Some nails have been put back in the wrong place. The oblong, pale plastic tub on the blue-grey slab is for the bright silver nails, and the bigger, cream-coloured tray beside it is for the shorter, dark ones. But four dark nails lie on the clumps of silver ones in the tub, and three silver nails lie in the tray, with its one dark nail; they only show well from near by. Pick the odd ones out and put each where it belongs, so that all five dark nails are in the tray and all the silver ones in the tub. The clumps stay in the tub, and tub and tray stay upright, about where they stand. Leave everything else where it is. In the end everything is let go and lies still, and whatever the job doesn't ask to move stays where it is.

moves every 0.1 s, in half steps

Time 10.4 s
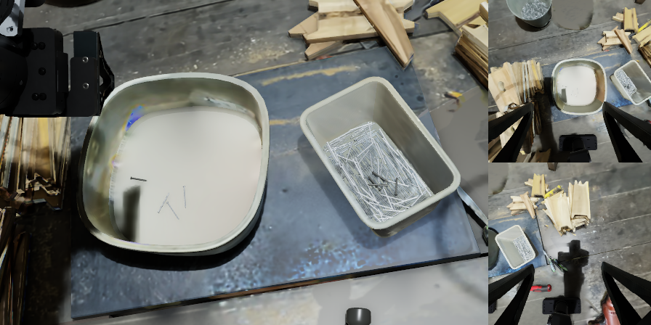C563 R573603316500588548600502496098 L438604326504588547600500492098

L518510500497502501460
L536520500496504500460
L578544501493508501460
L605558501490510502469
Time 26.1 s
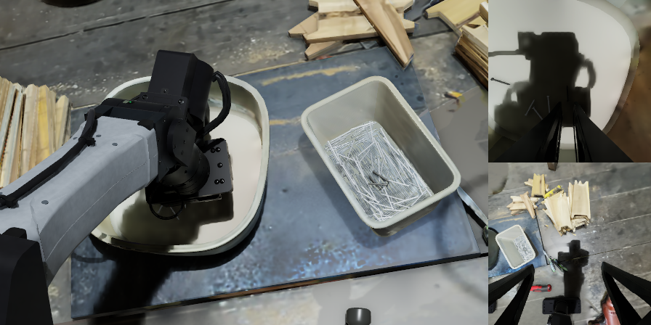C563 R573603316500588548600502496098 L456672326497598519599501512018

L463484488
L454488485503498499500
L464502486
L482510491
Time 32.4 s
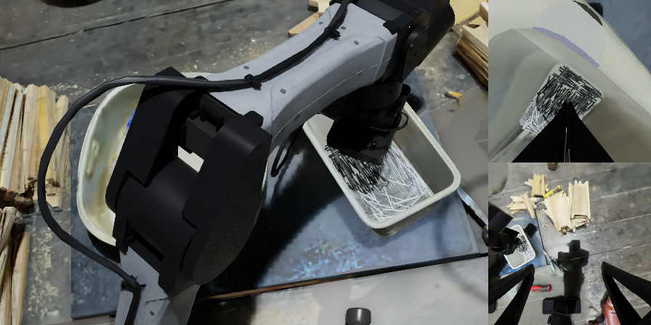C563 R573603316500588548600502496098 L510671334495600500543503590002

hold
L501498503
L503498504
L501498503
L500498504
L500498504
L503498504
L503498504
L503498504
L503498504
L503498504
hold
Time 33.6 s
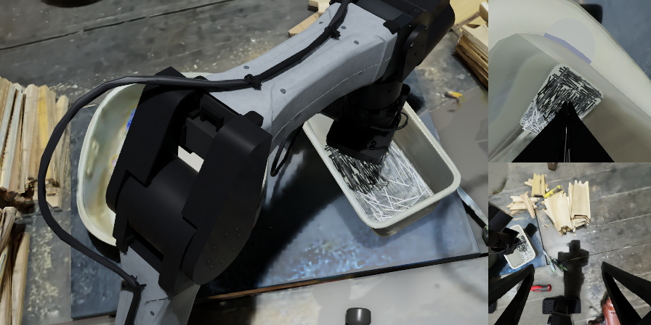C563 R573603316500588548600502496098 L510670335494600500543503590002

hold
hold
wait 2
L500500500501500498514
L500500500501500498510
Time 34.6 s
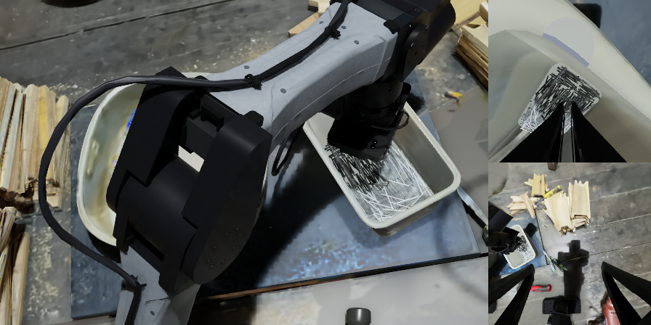C563 R573603316500588548600502496098 L510671335495600500543502590012

hold
hold
L500494500
L507488490500508500500
L514480480502516501500
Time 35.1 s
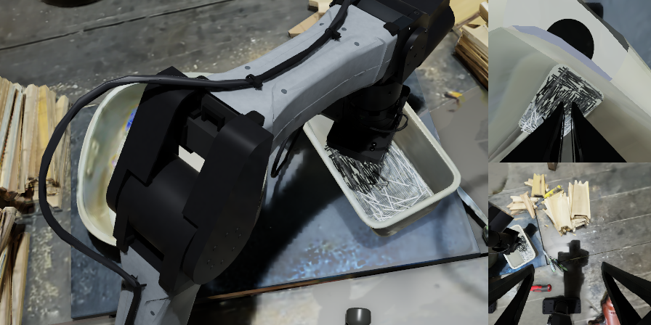C563 R573603316500588548600502496098 L510671334495600500544502590012

L525478463501526503500
L532476451503536504500
L524480452503534504500
L515486461504530504500
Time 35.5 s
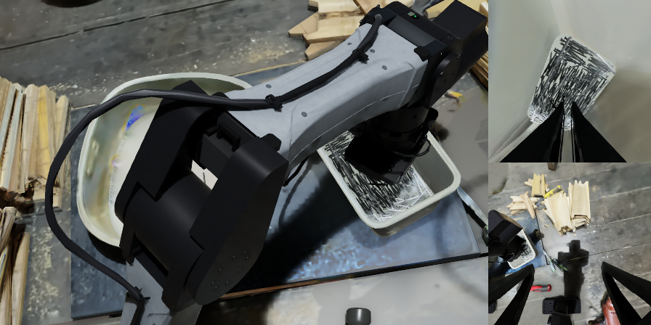C563 R573603316500588548600502496098 L515670327493600501558503582012

L505494480505522503500
L502500496505516503500
L500496504506510501500
L501494507504508500500
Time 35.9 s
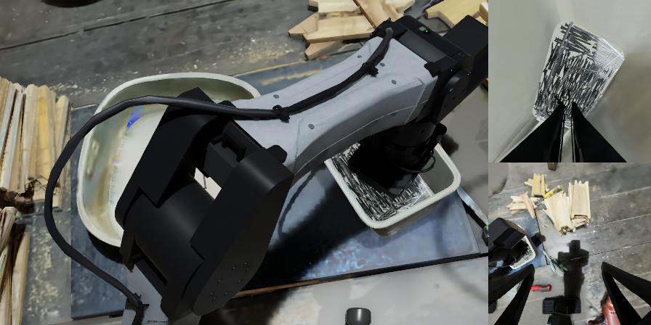C563 R573603316500588548600502496098 L516671324492600501563504577012

L498494508504504500500
L498494508504504500500
L499494506
L499494506
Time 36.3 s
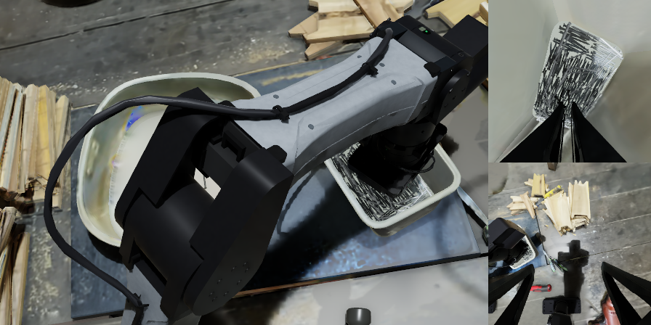C563 R573603316500588548600502496098 L516671325492600502564504576012

L499494506
L500494504
L499494502
L500496500
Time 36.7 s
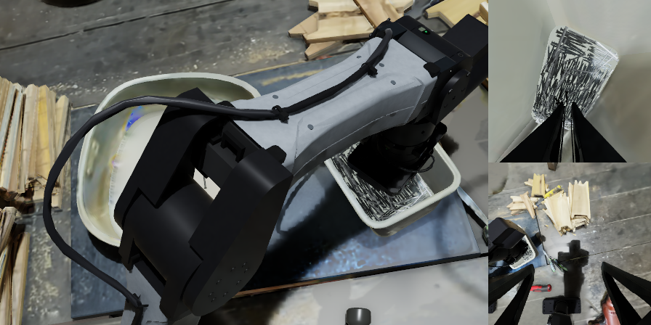C563 R573603316500588548600502496098 L516671325492600503565503576012

L501496498
L501496498
hold
hold
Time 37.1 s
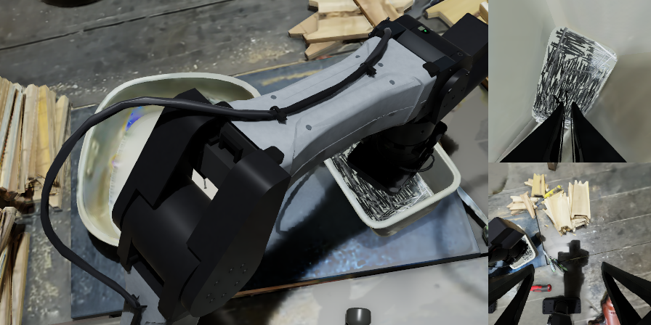C563 R573603316500588548600502496098 L516670325492600504565502576012

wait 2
L497500501501498503500
L496500503504498504500
L496502503505496507500
L496502504507496508500
L496506503505496507500
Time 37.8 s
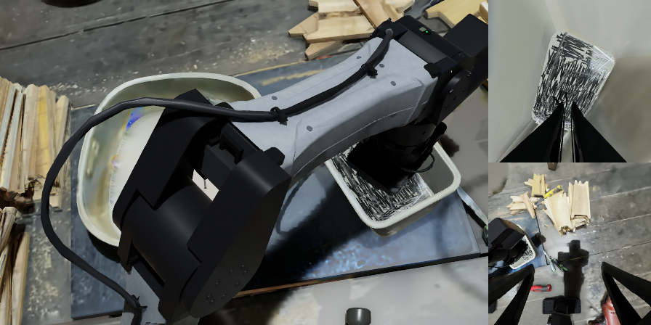C563 R573603316500588548600502496098 L515670326490599506565502576012

L497510501503496504500
L497512501
L497514501
L499514502
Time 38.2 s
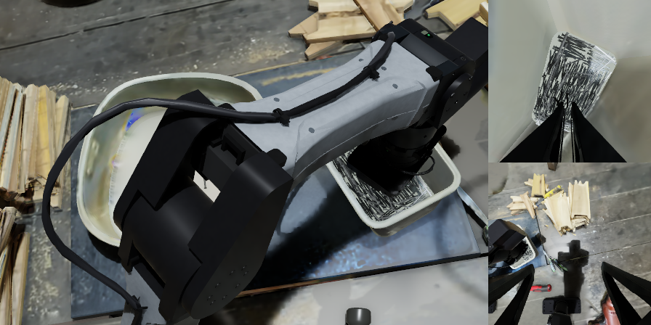C563 R573603316500588548600502496098 L515671326490599506565502576012

L501514503
L501512503
L501512503
L499512502
L499512502
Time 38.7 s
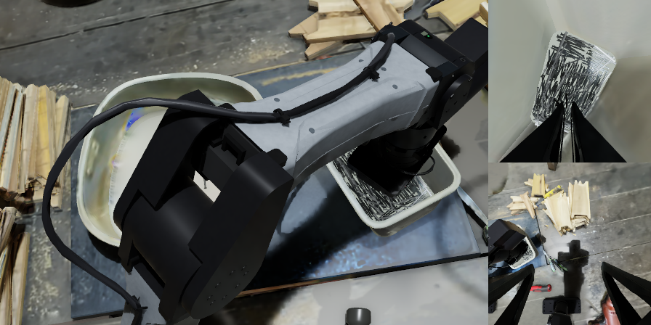C563 R573603316500588548600502496098 L515671326490599507565501576012

L499512502
L499510502
L497510501
L498510499
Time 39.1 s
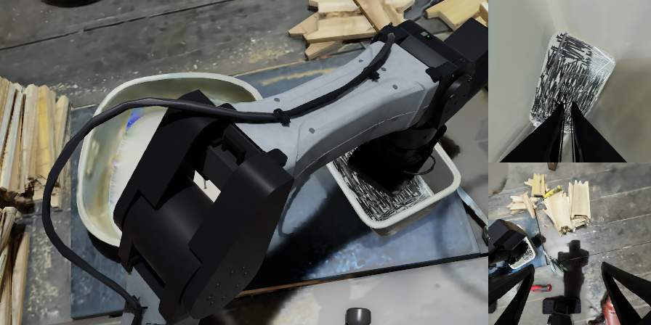C563 R573603316500588548600502496098 L515671326490599508564500577012

L498510499
L498510499
L498510499
L498508499
L498508499
L498508499
L498508499
L499508497
L499500497
L501494498500500500500
L497488501
L495484502498500504500
L494484504
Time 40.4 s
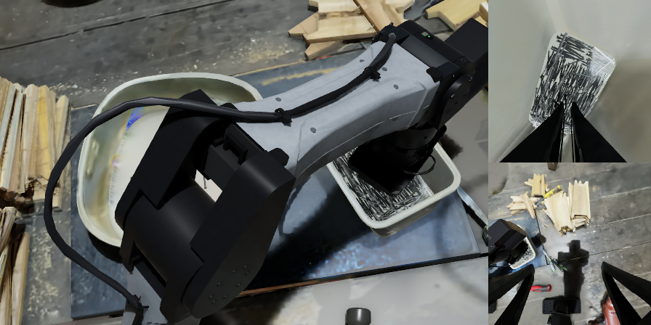C563 R573603316500588548600502496098 L515671326489599507563501577012

L494484504
L495484502
L495484502
L495484502
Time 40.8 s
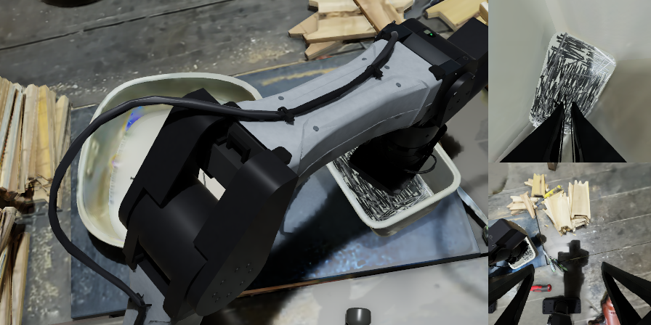C563 R573603316500588548600502496098 L515671326489599507563502577012

L495484502
L496484503
L500486504
L502488505
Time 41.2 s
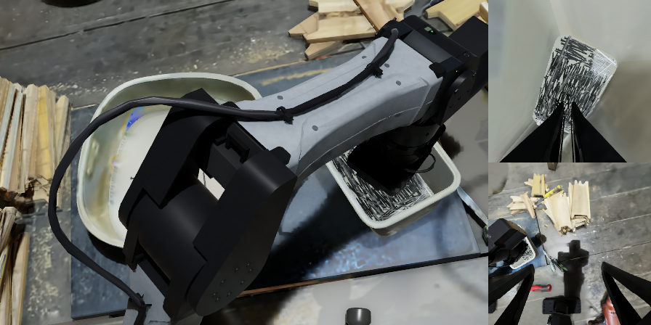C563 R573603316500588548600502496098 L514670326487599506563504577012

L502492505
L502494505
L503494504
L504494502
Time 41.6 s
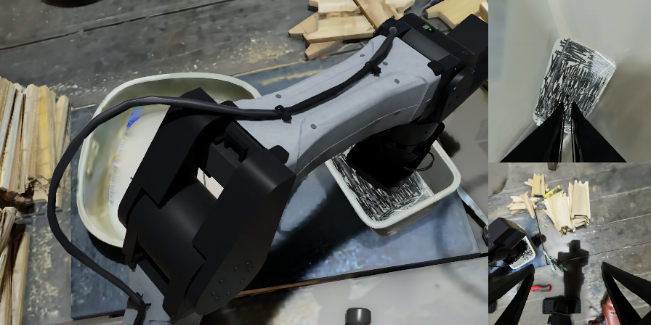C563 R573603316500588548600502496098 L514670326487599506563503577012

L504494502
L504494502
L504494502
L504494502
L504494502
L504494502
L504494502
L504494502
L504494502
L502496501
L502496501
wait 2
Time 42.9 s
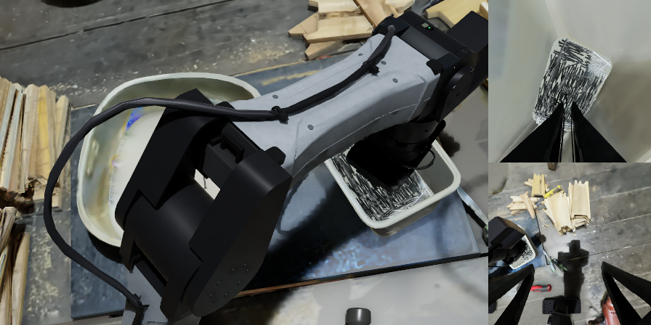C563 R573603316500588548600502496098 L515669327488599507564502577012

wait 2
L500506500
L499508497
L499510497
L499512497
L497514496
L496518496
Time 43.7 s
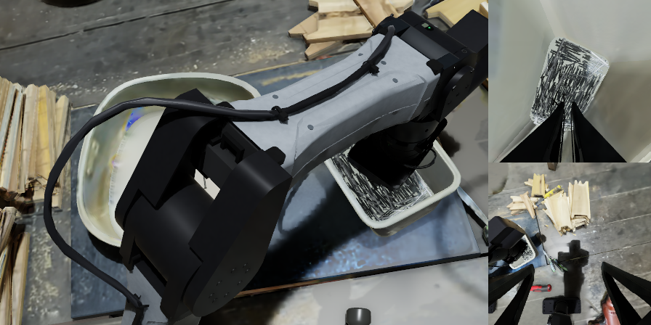C563 R573603316500588548600502496098 L515669327489599508564501577012

L494520495
L493522492
L491524491
L491524491
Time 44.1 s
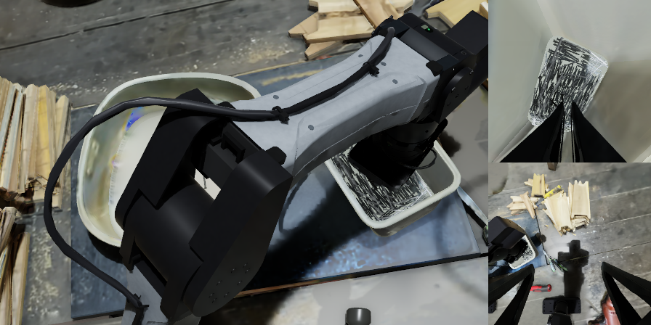C563 R573603316500588548600502496098 L516670328490599509564500577012

L491522491
L491520491
L489520490496500504500
L489520490496502504500
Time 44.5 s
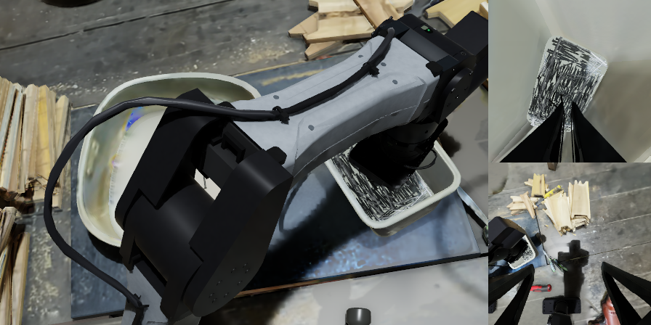C563 R573603316500588548600502496098 L516670328490599509564500577012

L489520490496500504500
L493514492
L497510496
L499508497
L499508497
L497508496
L499508497
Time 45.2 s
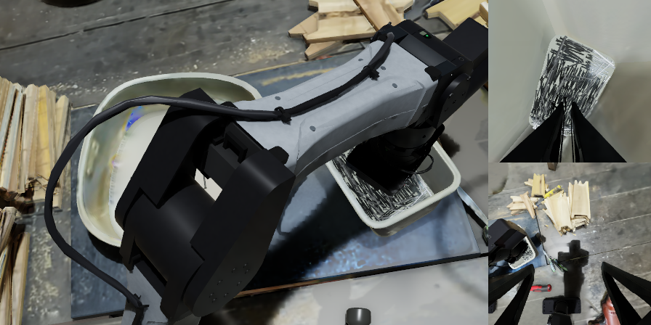C563 R573603316500588548600502496098 L515672327489599508564501577012

L499506497
L500504500
L500504500
L500504500
L500504500
hold
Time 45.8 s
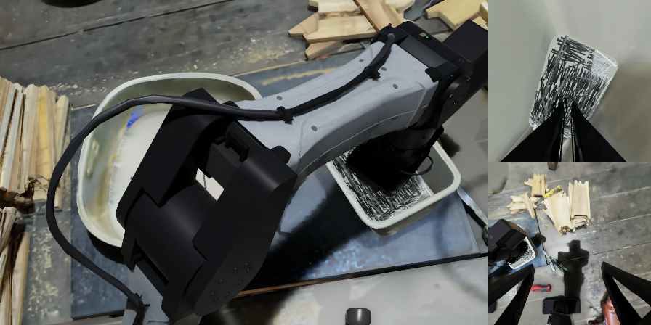C563 R573603316500588548600502496098 L515672327489599507564502577012

hold
hold
hold
hold
L500498500500500500488
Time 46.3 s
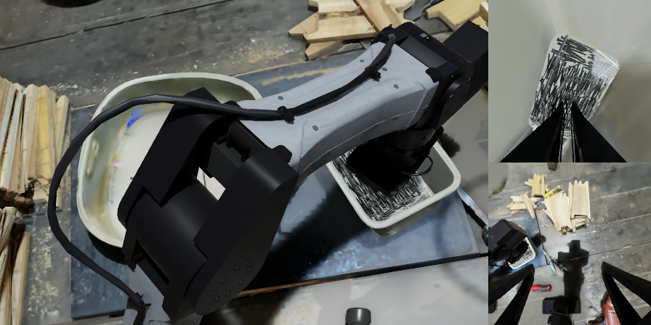C563 R573603316500588548600502496098 L514673327488599507564502577007

L500498500500500500488
hold
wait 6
L502488501
L502476501500502500499
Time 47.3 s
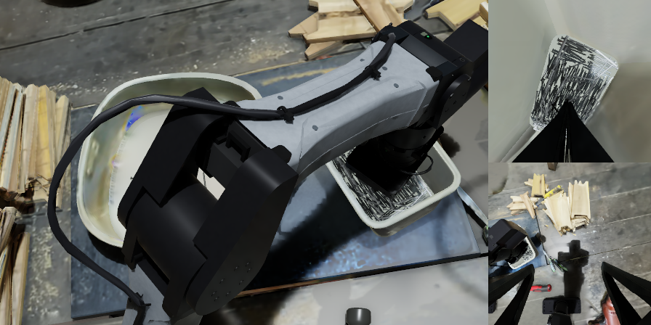C563 R573603316500588548600502496098 L515672327488599507564502577002

L498438499502506501499
L495408497502508501499
L464378495503512504499
L435356492503514504499
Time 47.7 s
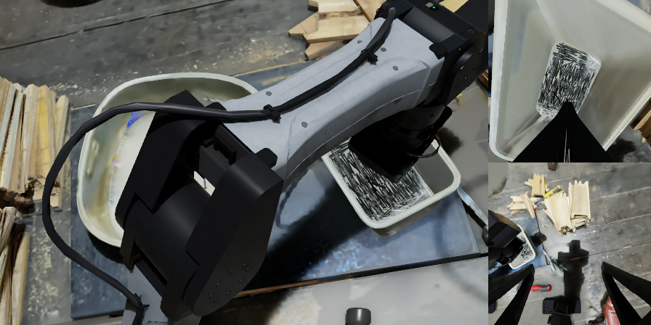C563 R573603316500588548600502496098 L516664328489599507565502576002

L385372489504514504499
L351396489506516505499
L329440488505518507499
L327474487504520509499
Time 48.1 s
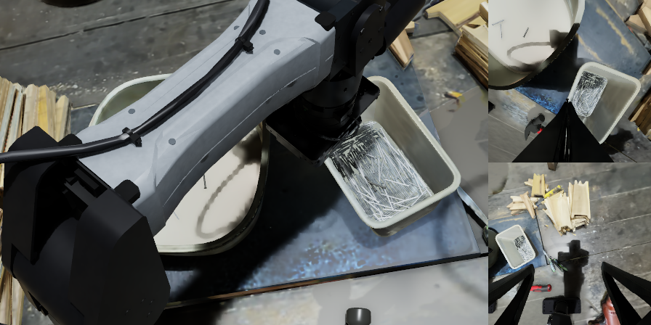C563 R573603316500588548600502496098 L496647326489599509568501573002

L336492491505522507499
L345496500509524505499
L356516506513526502499
L364536507515528501499
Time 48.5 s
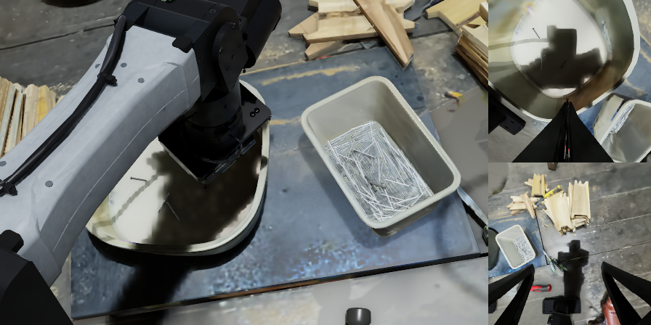C563 R573603316500588548600502496098 L465649323486599507571505570002

L401570510514528503499
L436590517515528501499
L475586528518526500499
L494572530521522499499
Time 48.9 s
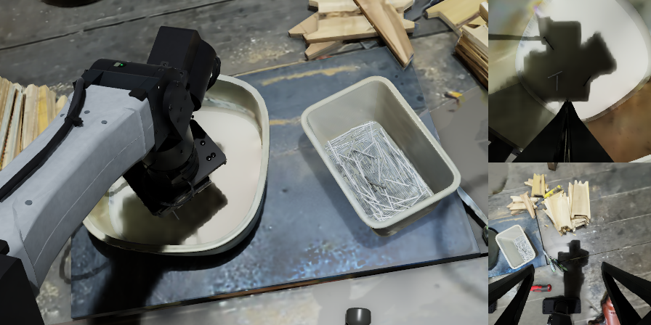C563 R573603316500588548600502496098 L453662320486599506577507563002

L502548537521516497499
L503540533519510498499
L503532526513506500499
L502528519511506501499
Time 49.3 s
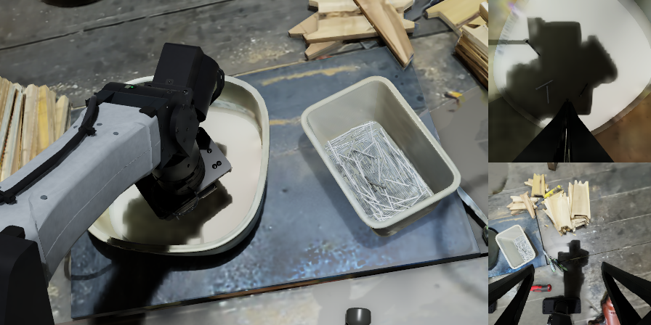C563 R573603316500588548600502496098 L454669323487598512581503559002

L499518515509504500499
L499510511509504500499
L498506508508502502499
L497506505506502501499
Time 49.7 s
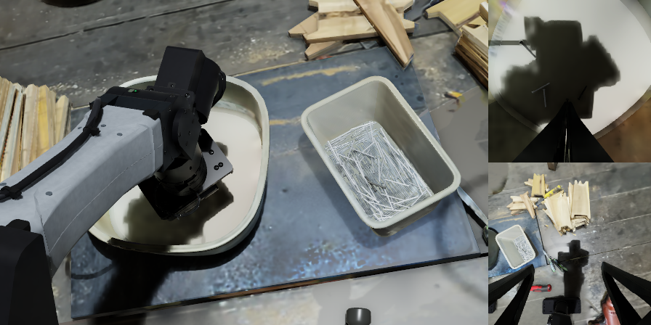C563 R573603316500588548600502496098 L454671324487598513581503558002

L497504505
L496504503
L496502503
L497498505
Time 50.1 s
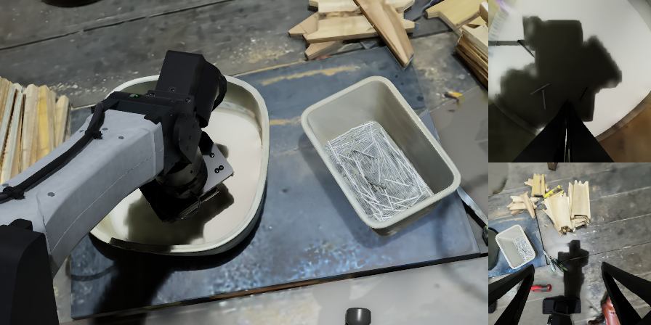C563 R573603316500588548600502496098 L454672323487598514582502558002

L497494505
L498494504
L499494502
L500496500
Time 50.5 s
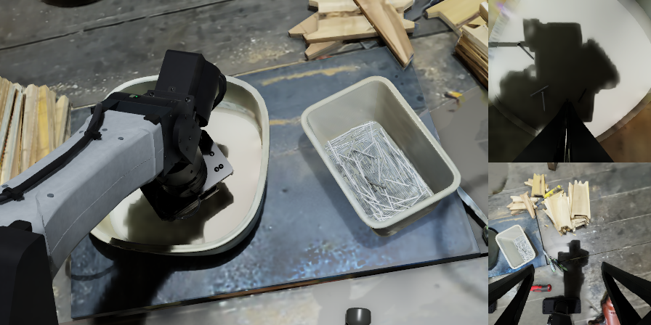C563 R573603316500588548600502496098 L453672324487598515582502558002

hold
hold
hold
hold
L498500499500500500517
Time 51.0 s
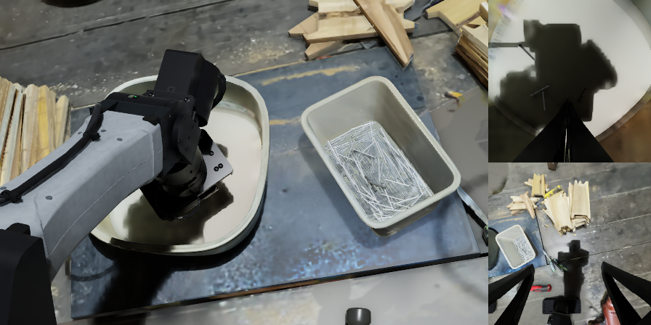C563 R573603316500588548600502496098 L453671324487598516582502558004

L498500499500500500517
L500500500500500500512
hold
hold
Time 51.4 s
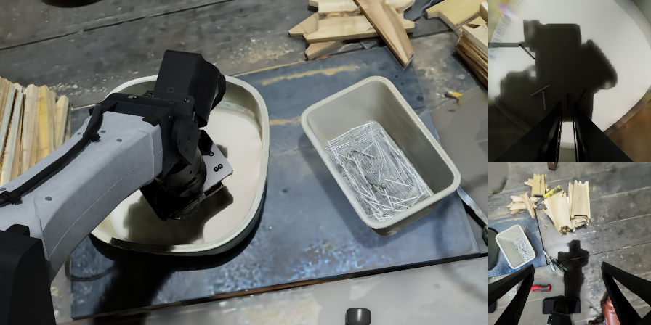C563 R573603316500588548600502496098 L453671324487598516582501558018

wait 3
L493494496496500498500
L485488490491500495500
L473486482487500491500
L471482478483502485500
